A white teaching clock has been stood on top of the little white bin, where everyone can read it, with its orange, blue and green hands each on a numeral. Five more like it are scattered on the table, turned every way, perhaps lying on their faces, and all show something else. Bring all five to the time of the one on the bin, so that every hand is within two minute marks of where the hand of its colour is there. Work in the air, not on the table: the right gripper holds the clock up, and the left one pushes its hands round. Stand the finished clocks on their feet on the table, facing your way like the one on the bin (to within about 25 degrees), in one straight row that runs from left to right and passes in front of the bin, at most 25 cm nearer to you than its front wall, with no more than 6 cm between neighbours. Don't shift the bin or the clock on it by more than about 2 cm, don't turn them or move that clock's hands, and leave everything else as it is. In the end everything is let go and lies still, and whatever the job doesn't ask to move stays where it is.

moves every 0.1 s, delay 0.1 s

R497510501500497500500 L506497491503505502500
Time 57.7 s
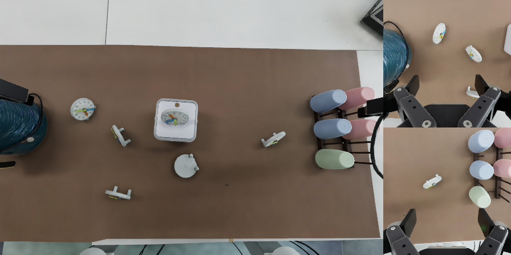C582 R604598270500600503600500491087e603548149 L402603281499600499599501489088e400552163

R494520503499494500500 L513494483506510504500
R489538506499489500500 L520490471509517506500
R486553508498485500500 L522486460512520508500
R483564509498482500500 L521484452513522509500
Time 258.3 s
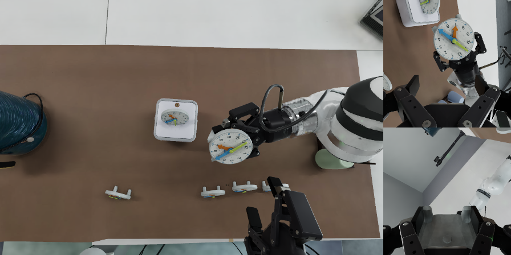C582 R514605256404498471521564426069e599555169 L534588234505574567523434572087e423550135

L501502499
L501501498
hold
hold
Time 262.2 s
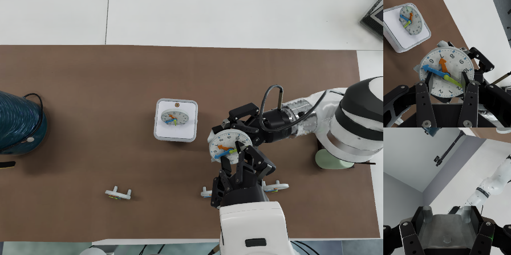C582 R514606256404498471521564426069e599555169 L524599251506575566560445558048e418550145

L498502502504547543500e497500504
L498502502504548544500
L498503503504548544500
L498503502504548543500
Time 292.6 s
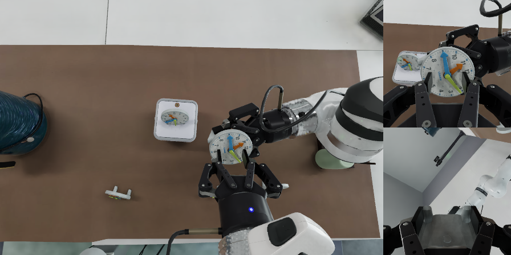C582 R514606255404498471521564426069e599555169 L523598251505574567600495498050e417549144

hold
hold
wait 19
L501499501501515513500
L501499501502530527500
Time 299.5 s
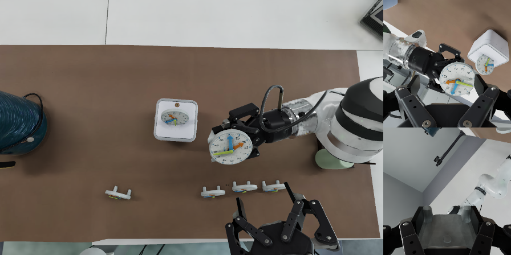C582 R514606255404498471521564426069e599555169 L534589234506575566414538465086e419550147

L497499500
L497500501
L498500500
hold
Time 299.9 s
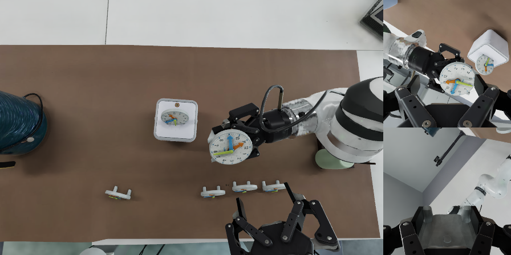C582 R514606255404498471521564426069e599555169 L534589234506575566414538465086e418550147

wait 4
L488505513500489491500
L478511527500479483500
L471517537499472477500
L468521541499470474500
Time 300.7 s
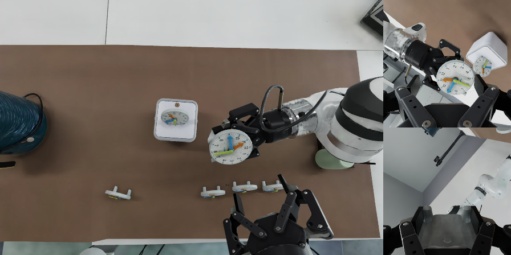C582 R514606255404498471521564426069e599555169 L532590239505575566423545455086e418550147

L473521533499476479500
L479520525500482484500
L487517515500489490500
L493515510501494495500
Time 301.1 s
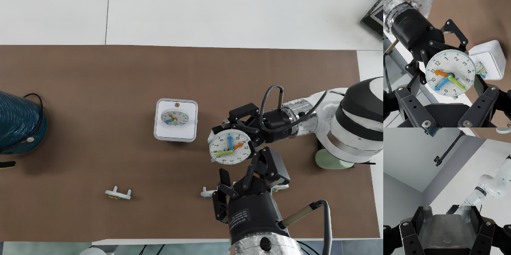C582 R514606255404498471521564426069e599555169 L525596251504575566447558438086e417550149

L496509505501498497500
L499505503
L500503502
L499502502
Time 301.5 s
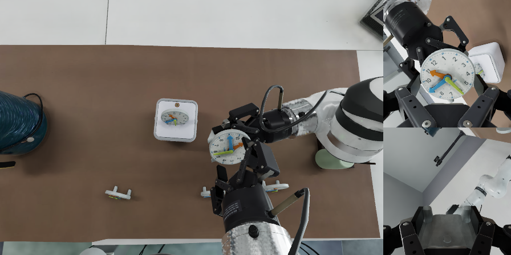C582 R514606255404498471521564426069e599555169 L524599252504575566450559436086e417550149

L499502502
L499502502
L498502501
L498501500
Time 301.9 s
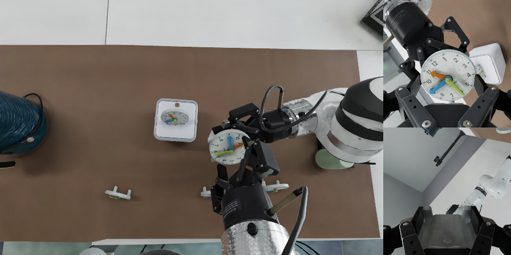C582 R514606255404498471521564426069e599555169 L524599253505575566451559437086e417550149

L498499498
L498498498
L498497497
L499498498
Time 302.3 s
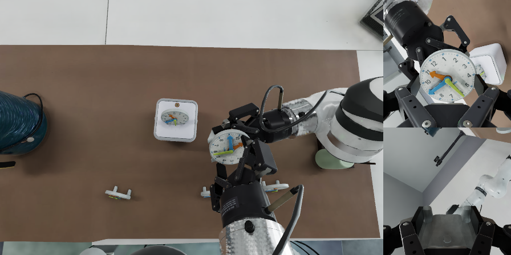C582 R514606255404498471521564426069e599555169 L524599253505574567451560437086e417550149

L499500498
hold
L501502499
L501502499
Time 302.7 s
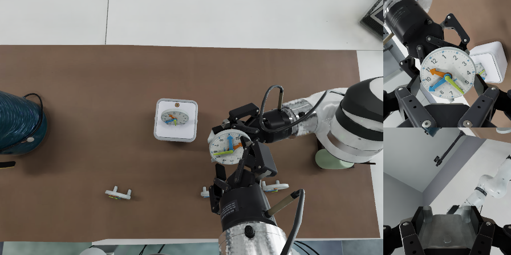C582 R514606255404498471521564426069e599555169 L523599253505573568451561438086e417550147

L502501499
L502501499
L502501499
hold
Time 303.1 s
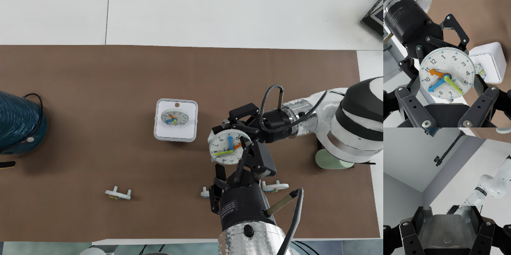C582 R514606255404498471521564426069e599555169 L523599252505574567451560437086e417550147

hold
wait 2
L501500501499500500482
L501500501499500500482
L501500501499485487482
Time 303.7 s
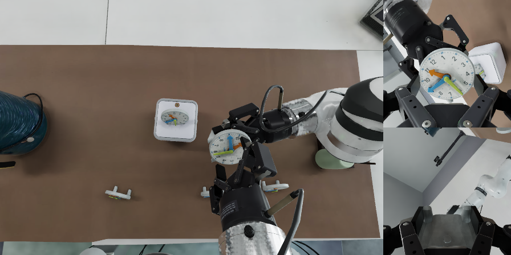C582 R514606255404498471521564426069e599555169 L523599252505574567451560437085e417550147

L501500501498471474500
L501500500497460464500
L501500500497455460500
L501500501497460464500
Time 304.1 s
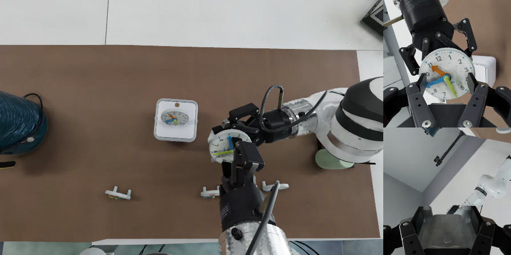C582 R514606255404498471521564426069e599555169 L523599252505574567480567428067e417550147

L501500501498467470500
L501500501498479482500
L501500501499489490500
L501500501499495496520
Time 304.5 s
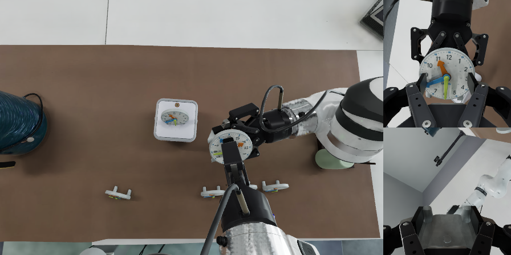C582 R514606255404498471521564426069e599555169 L523599252504574567531563429067e417550147

L501500501499498498520
L501500501499499499519
L501500501499499499508
hold
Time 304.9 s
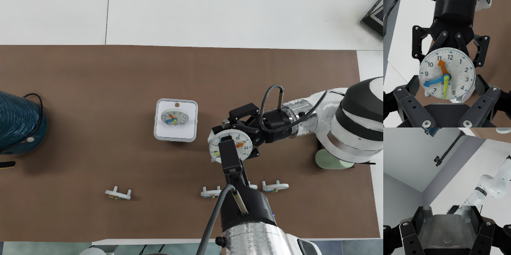C582 R514606255404498471521564426069e599555169 L523599252504574567534562429087e417550147

hold
hold
hold
L502500501
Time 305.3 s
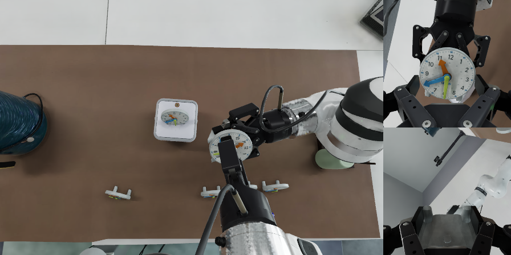C582 R514606255404498471521564426069e599555169 L523599252504574567535562430087e417550147

L502501501
L502501500
L503492491
L503481481
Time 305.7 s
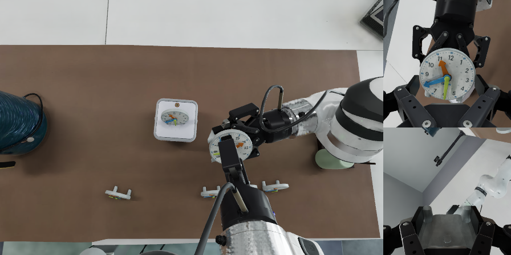C582 R514606255404498471521564426069e599555169 L523599252504575566535561429087e417550148

L513474465
L520469454
L523471452503500503500
L524476454503500502500
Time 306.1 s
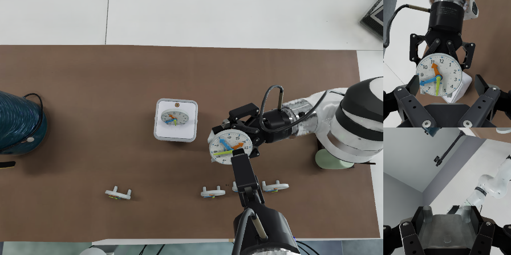C582 R514606255404498471521564426069e599555169 L529594243505576564535559427087e417550147

L516484473504500501500
L509492491503500500500
L503498504
L501501508
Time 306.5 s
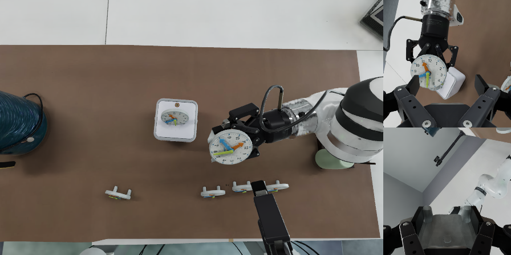C582 R514606255404498471521564426069e599555169 L533588232505575565535560428087e418550145

L501500507
L501499506
L501498502
L501498500
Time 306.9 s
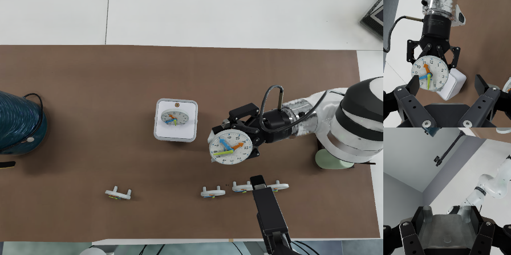C582 R514606255404498471521564426069e599555169 L533589234505575566535560428087e418550147

L500498499
hold
L498499501
L497499501
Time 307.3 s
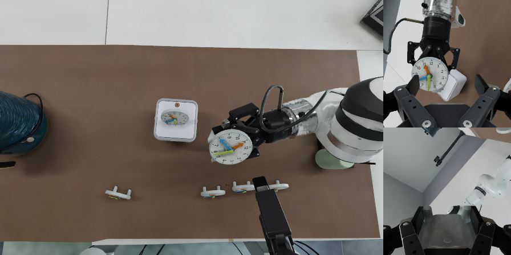C582 R514606255404498471521564426069e599555169 L534589234505575566535561429087e419550147

L497500501
L498500501
hold
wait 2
L488507499500492499461
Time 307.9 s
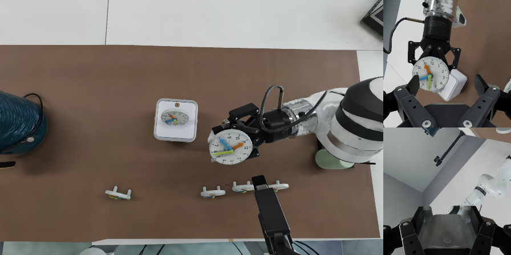C582 R514606255404498471521564426069e599555169 L534589234505575566535561429087e418550147

L476514500499484498461
L459525500499471495461
L446534499498462494476
L437540498498456493491
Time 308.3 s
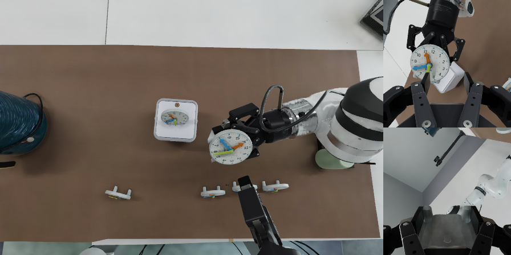C582 R514606255404498471521564426069e599555169 L529591234498576565546559433057e418550147

L433542498498453493500
L431542497498452492500
L432543495497452491500
L432544495496452490500
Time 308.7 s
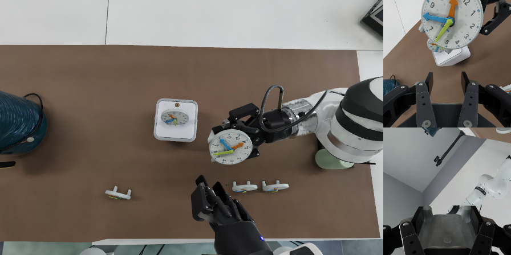C582 R514606255404498471521564426069e599555169 L510603235474578557576553462048e418550148

L432544494496452490500
L432543494496452491500
L431541493497452491500
L432540491497452492500
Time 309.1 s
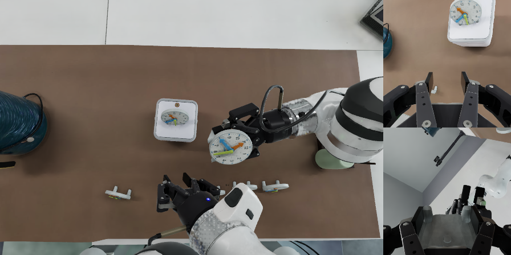C582 R514606255404498471521564426069e599555169 L489618236458585532590542508048e417550150

L432539490497452492500
R497510494502496496490 L432539489498452492500
R494521488504493491490 L433539489498451492500
R490534481506489486490 L434539490498451491500
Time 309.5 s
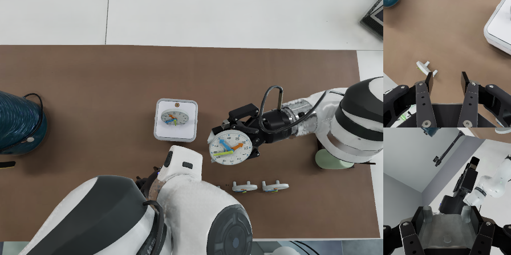C582 R514607254405500470523564426069e599555169 L469631236455589505579537550048e414550150

R485543478508487482490 L436540491499451490500
R482548477509485480490 L440538492499454490500
R481550477510485480490 L445536492500457491500
R482550477510485480490 L456529491500464493500
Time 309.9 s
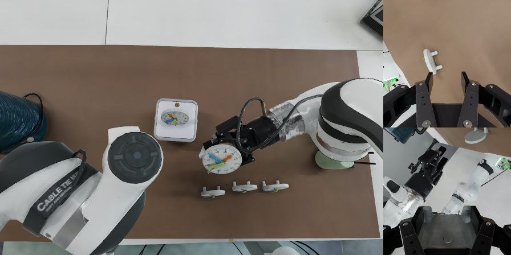C582 R511619247411519458544562435069e597556170 L449643235465592482548534580048e412549150

R483550478510485480490 L466523491501470494500
R485549478510485479490 L482513491501481495500
R485549478509485479490 L493506492502489497500
R485548478509485479490 L501500492503494498500
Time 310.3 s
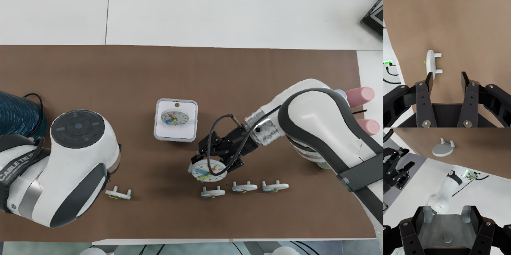C582 R506634238426541447566556450069e593557171 L438650235476593471526535590048e410549150

R484548479508486479490 L504498492503497498500
R484548479508486478490 L504498493503498498500
R485548479508486478490 L504499493502498497500
R485548479509486478490 L502499494
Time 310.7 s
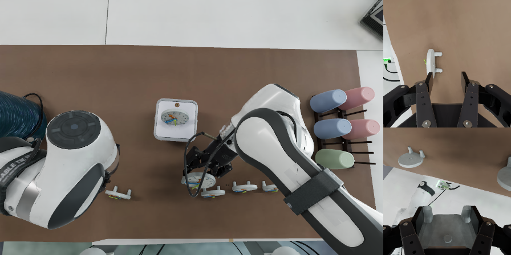C582 R502648230446559440584544467069e588559172 L438650235477593472523533591048e410549148

R485548480509486478490 L500499496
R485548480509486478490 L499499498
R484548481509487479490
R484549482509487479490
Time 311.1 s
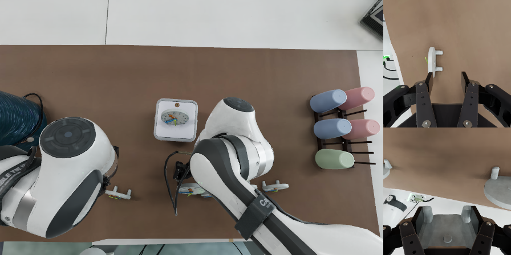C582 R499663222471574439596525485069e581562174 L438650233479594473522531592048e412548145

R485549482509487479490 L501501501
R486548484509488481490 L501501501
R486546487508489483490 L501501501
R489540492506494489490 L502502501
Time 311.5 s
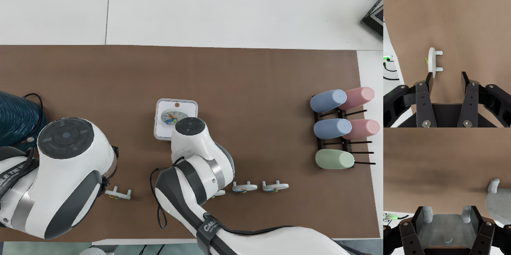C582 R495677214496582443600506501069e572566176 L438650233479594473523531592048e412548145

R491534497504497494490 L502502501
R496527503502500497490 L502501501
R499521505502501498490 L501501501
R500515506 L501501501
